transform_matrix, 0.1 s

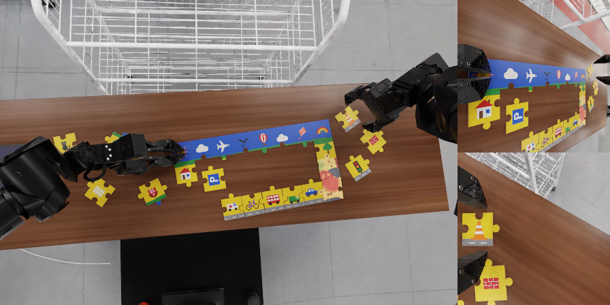R 487 -460 63, 2 1 -100, -85 -53 -2, 63. L 411 4 58, 8 -78 -63, -99 -10 -1, 6. Camera 301 -30 929, 12 -10 -99, -7 -99 9
right matrix: 0.531 -0.847 0.018 0.487 -0.848 -0.531 0.007 -0.460 0.004 -0.019 -1.000 0.063; gripper: 0.063
left matrix: 0.057 -0.995 0.083 0.411 -0.624 -0.101 -0.775 0.004 0.780 -0.008 -0.626 0.058; gripper: 0.006

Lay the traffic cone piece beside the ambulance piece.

right matrix: 0.532 -0.846 0.016 0.487 -0.847 -0.532 0.011 -0.458 0.000 -0.020 -1.000 0.056
left matrix: 0.067 -0.995 0.078 0.409 -0.637 -0.103 -0.764 0.008 0.768 0.001 -0.640 0.053; gripper: 0.005
